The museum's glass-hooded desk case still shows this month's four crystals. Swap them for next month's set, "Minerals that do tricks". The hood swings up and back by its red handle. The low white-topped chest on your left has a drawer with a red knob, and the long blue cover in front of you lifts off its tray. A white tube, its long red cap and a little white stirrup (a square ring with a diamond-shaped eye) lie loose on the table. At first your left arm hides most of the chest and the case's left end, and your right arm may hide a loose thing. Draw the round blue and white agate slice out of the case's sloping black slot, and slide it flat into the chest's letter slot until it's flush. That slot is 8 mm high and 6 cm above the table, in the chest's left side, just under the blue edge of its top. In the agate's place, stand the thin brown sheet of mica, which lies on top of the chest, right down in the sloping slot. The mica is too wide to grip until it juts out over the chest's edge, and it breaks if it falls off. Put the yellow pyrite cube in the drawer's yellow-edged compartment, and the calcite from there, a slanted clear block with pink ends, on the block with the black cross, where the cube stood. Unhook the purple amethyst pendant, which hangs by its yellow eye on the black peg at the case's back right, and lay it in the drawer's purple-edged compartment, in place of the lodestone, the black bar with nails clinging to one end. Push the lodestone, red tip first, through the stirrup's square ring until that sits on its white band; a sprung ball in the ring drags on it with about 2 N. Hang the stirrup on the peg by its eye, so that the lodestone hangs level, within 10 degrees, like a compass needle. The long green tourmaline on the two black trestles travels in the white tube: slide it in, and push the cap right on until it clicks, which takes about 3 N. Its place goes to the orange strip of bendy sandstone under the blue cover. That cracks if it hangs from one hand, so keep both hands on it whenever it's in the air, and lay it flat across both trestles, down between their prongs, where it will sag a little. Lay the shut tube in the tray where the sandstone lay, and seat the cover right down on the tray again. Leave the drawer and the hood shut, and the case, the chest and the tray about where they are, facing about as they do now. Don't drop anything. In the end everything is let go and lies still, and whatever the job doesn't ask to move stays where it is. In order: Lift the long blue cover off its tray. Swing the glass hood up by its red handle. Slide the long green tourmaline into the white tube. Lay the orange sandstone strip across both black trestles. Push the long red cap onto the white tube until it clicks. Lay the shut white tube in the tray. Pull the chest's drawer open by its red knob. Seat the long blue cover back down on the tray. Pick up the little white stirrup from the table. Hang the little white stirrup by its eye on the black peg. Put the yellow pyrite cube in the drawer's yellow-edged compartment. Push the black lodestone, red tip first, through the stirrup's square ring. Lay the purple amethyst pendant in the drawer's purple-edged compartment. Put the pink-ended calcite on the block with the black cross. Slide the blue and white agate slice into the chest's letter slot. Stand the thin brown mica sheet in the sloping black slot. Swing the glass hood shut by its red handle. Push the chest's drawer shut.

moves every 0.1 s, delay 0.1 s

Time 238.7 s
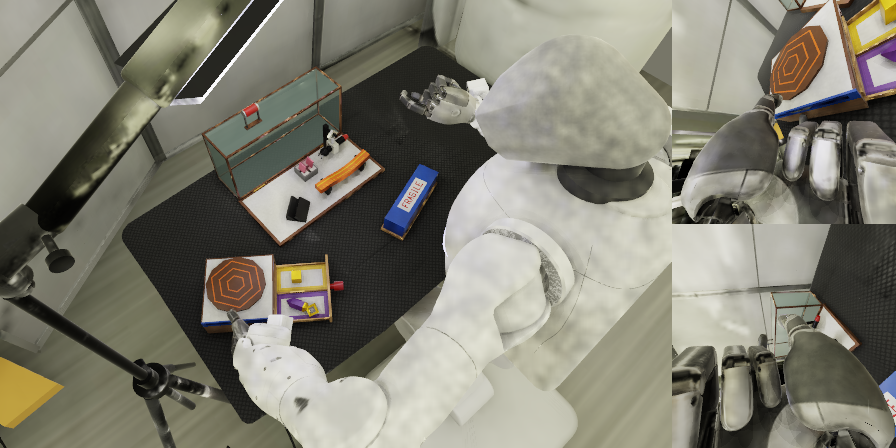C559 R545702468430510571560563550034e664715409 L445741335471537588506593463053e507644265

L498500493489508511518
L497501492489508510508
L497501492490508510500
L498500492490508510500
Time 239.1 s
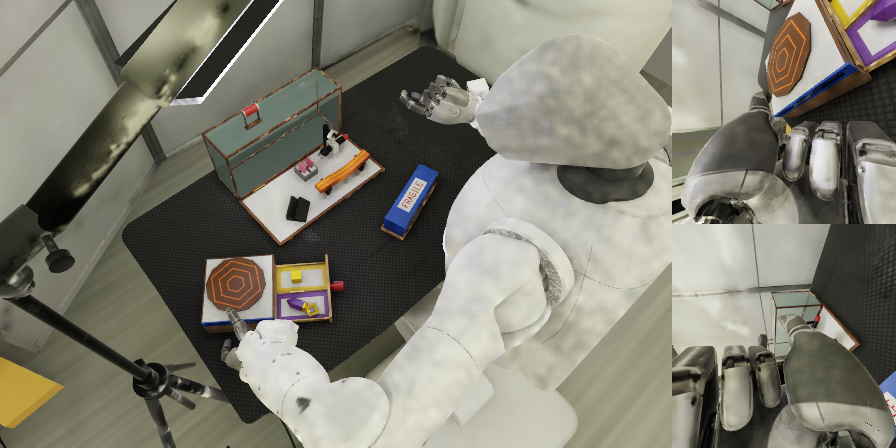C559 R545702468430510571560563550034e664715409 L444741332476548585484584448078e507643265

L498500492490508510500
L498502500490504505500
L499503508491501499500
L499503511493500498500
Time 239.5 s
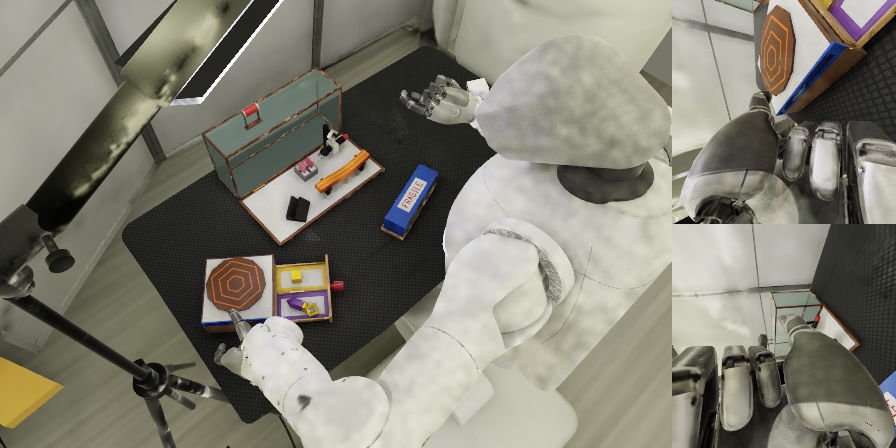C559 R545702468430510571560563550034e664715409 L444742332478558578474574438078e506643265

L499502510493500498500
L500502508494500498500
L499502507495500499500
L499502506495500499500
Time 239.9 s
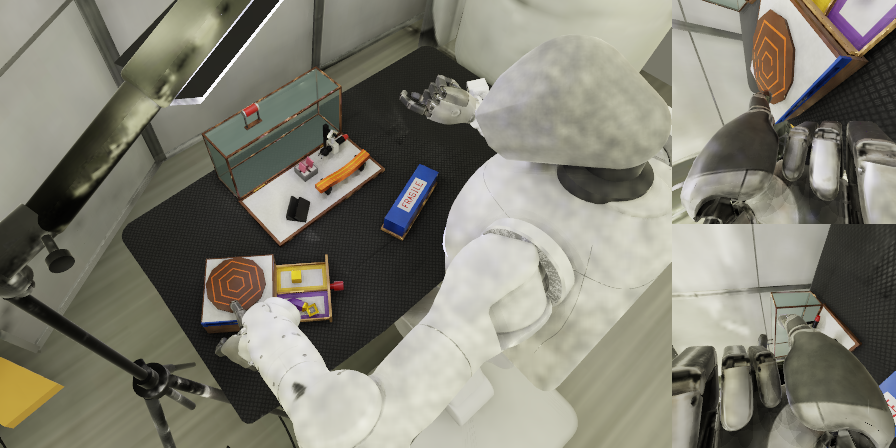C559 R545702468430510571560563550034e664715409 L444743336480566573476569431078e504646268

L499501506495500499500
L499501506496500499500
L500501505497500499500
L500501504497500499500
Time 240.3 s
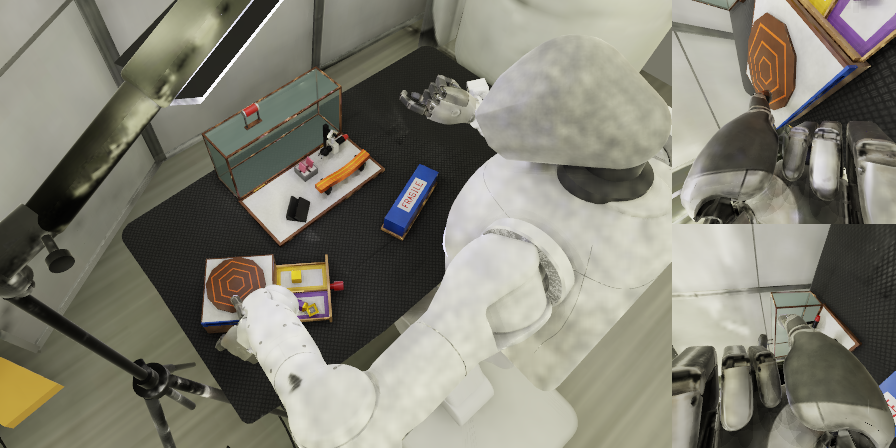C559 R545702468430510571560563550034e664715409 L444744338481570569477565428078e502647269

L499501504497499500500
L499501504497499500500
L499501503497500499500
L499501502
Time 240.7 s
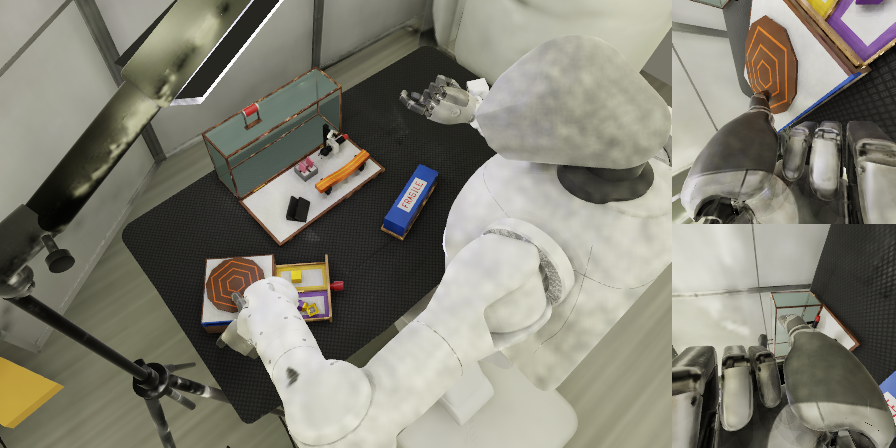C559 R545702468430510571560563550034e664715409 L444744340482573566478562425078e501649271

L499502501
L499503500
L500504500
L500504499
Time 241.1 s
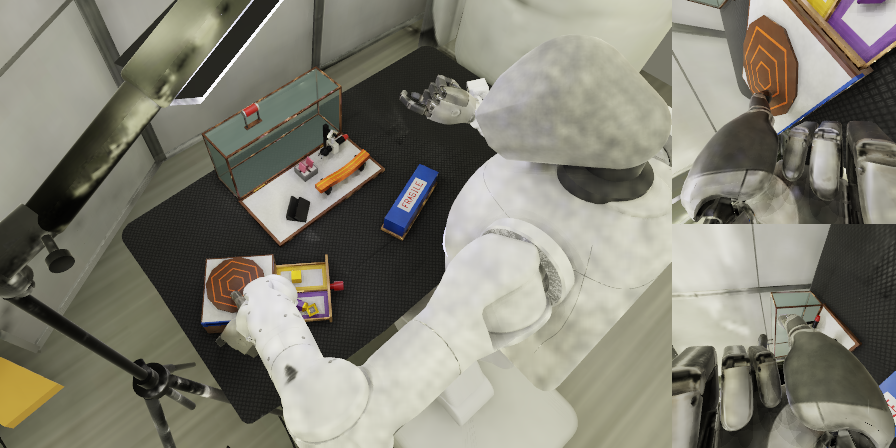C559 R545702468430510571560563550034e664715409 L443745341482574565478561424078e500650272

L500504499
L500503499
L500503499
L500503498
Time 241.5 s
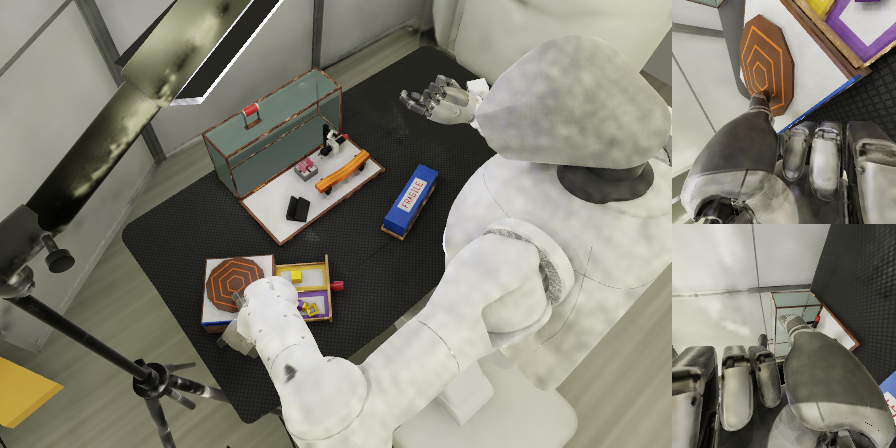C559 R545702468430510571560563550034e664715409 L443746340482574565478561424078e500650272

L500503499
L501502499
L501502498
L501502498
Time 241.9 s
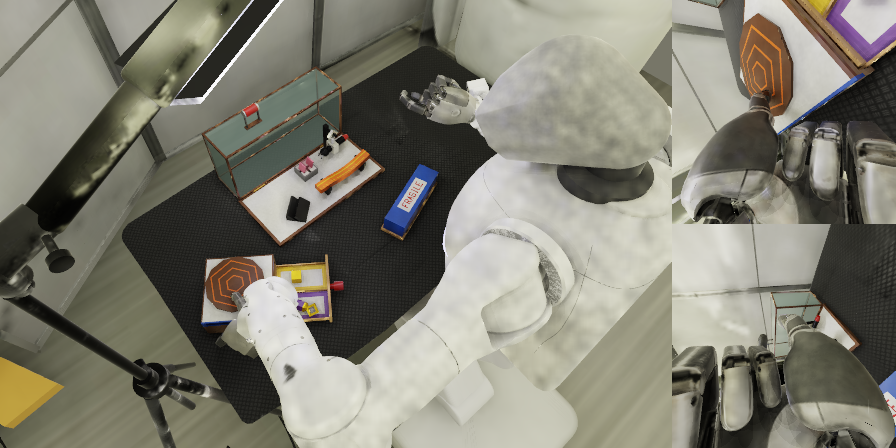C559 R545702468430510571560563550034e664715409 L443747341481573565477561424079e500650272

L501502498
L501502498
L501502498
L501502498
L502502498
L502502498
L501502498
L501502497
L502502496
L502503490
L502503485500500500500
L502503484501499500500
L502503485
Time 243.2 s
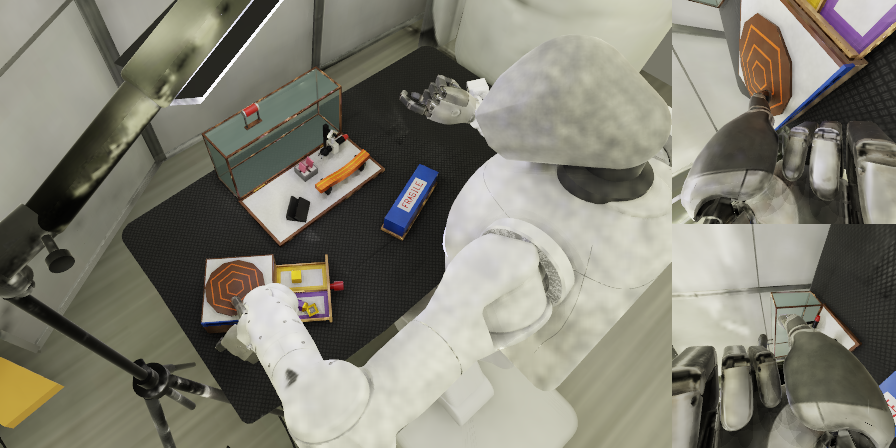C559 R545702468430510571560563550034e664715409 L443747337481572567476563426079e501649270

L502503486501499499500
L502503487
L502503488501500500500
L502503489
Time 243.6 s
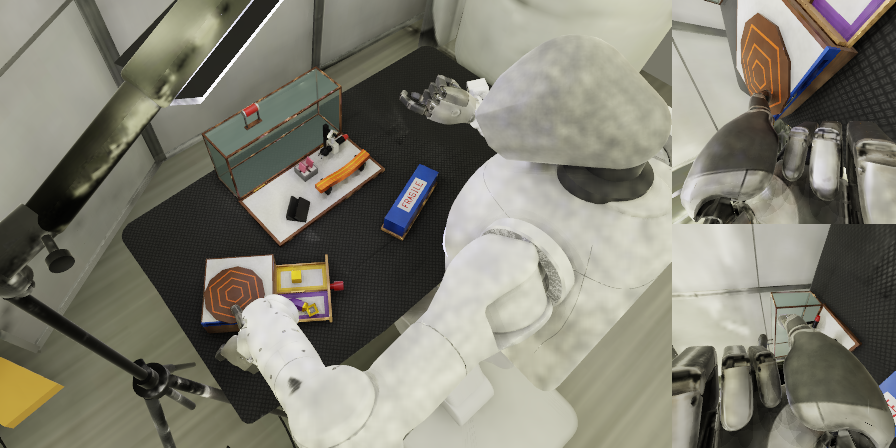C559 R545702468430510571560563550034e664715409 L444747333481570569476564427079e503647269

L501502490
L501502491500499500500
L502503491
L502503492
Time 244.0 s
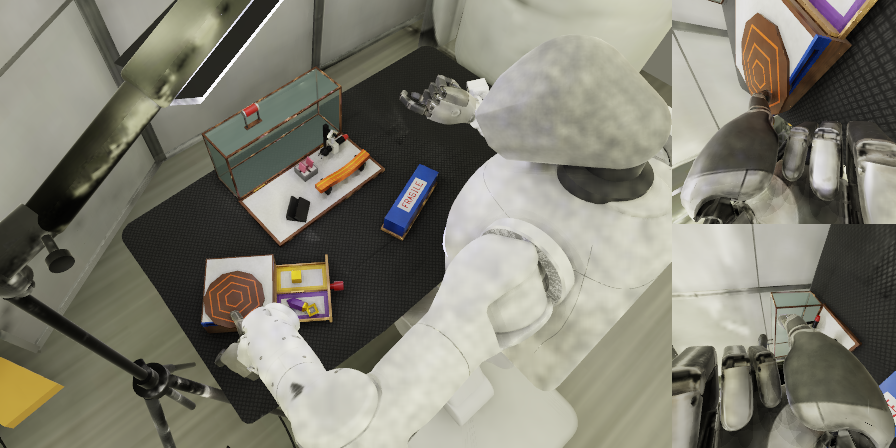C559 R545702468430510571560563550034e664715409 L444747330481570569475565428079e504646268

L502502492500499499500
L502502492
L501502495
L501502497
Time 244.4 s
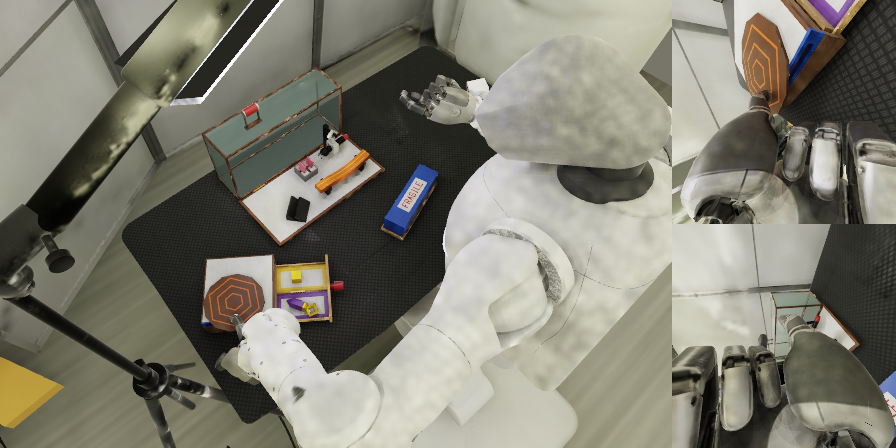C559 R545702468430510571560563550034e664715409 L444747328480569570476565428079e505645267

L501495498502499500500
L501488499504499500500
L499491500
L499497499
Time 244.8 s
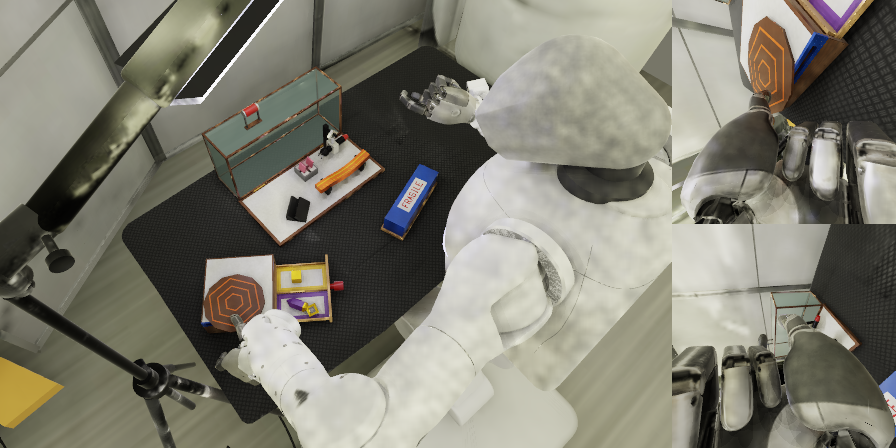C559 R545702468430510571560563550034e664715409 L444745328480567572476568430079e506643266

hold
hold
L499498502504495496460
L500496505508491492460
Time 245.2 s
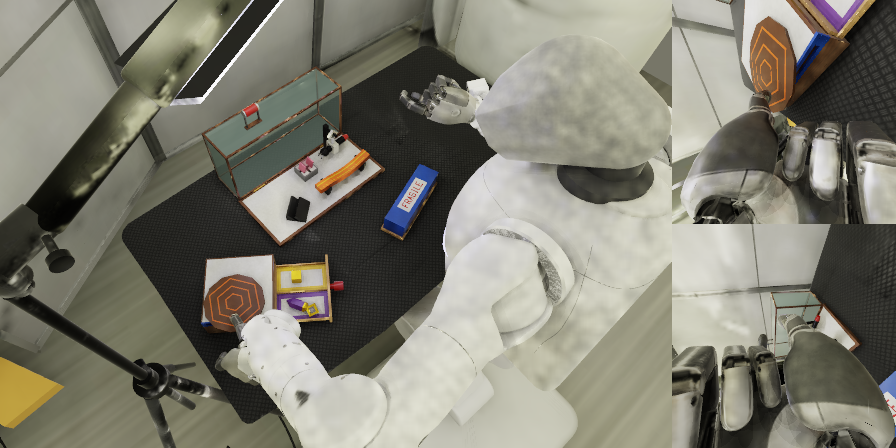C559 R545702468430510571560563550034e664715409 L444744328480566572479569431067e506643265

L500496506508490492482
L500496505508489491500
L500496505509489491500
L500496505509489491500
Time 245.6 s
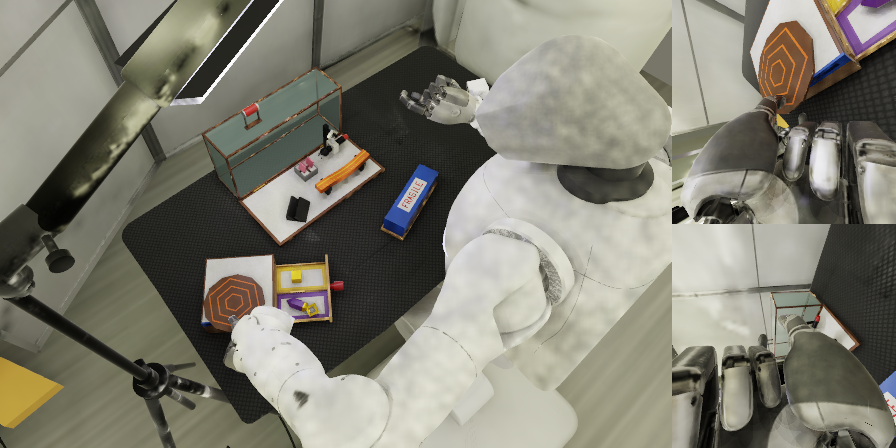C559 R545702468430510571560563550034e664715409 L444742331476559577499579439035e506643265

L500496505508489491500
L500495505509490491500
L500498503513495498500
L500501501516499505500
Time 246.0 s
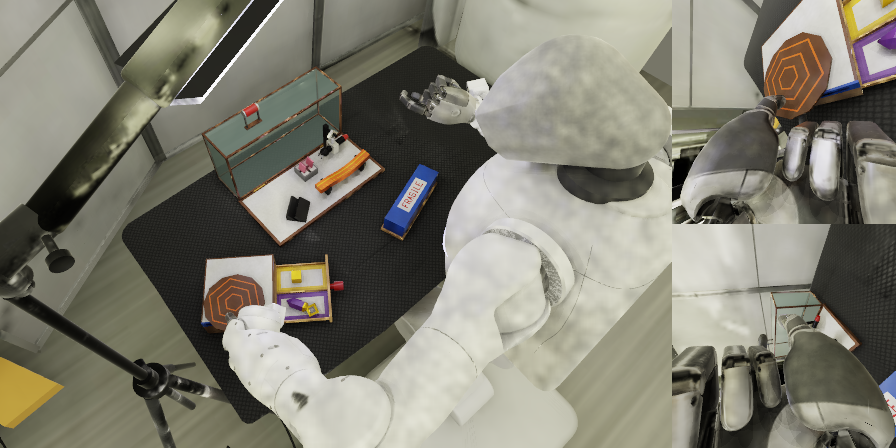C559 R545702468430510571560563550034e664715409 L444740333472550582516586452035e506644265

L501502500516499506500
L501502500516499506500
L501502500516500506500
L501502501517500505500
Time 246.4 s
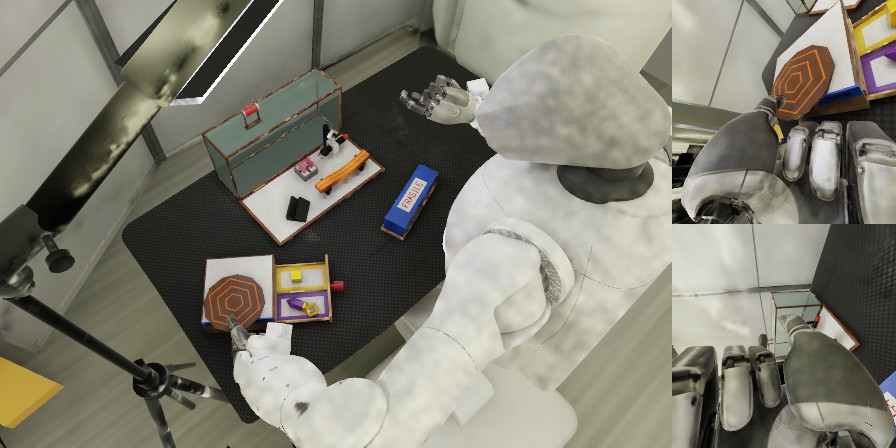C559 R545702468430510571560563550034e664715409 L445741334467522592507598479035e506645265

L501502501517500505500
L501503501517500506500
L501502501509500503500
L502501502
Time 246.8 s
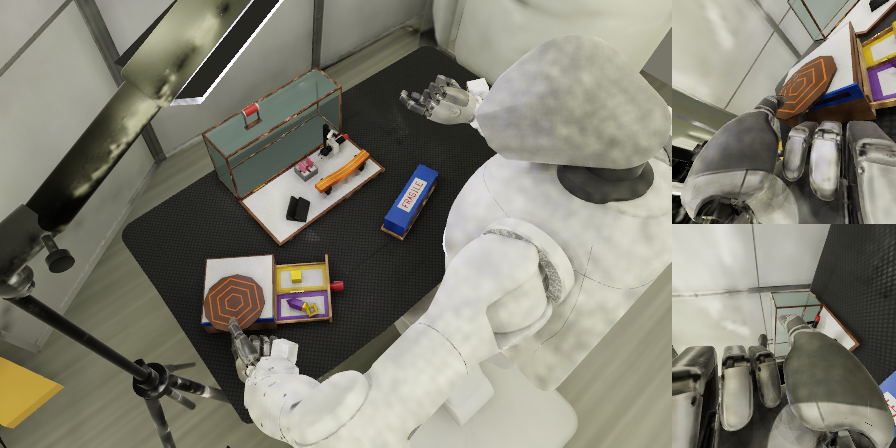C559 R545702468430510571560563550034e664715409 L445741333466501594500600499035e504648268

L501500502
hold
L501500502
L501500502
L501500502
L501500502
L501500502500501500466
